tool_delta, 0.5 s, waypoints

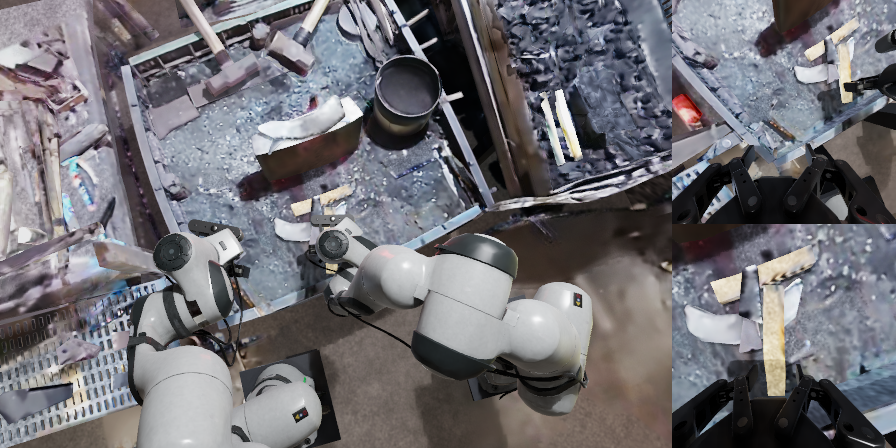R -11 1246 151, -1 100 9, 100 1 3, 65. L -288 1042 75, -1 100 -1, 98 0 -18, 84. Camera 1304, 0 98 18, 100 0 0

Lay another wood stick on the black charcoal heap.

R504494525501501500500 L500500500500500500499
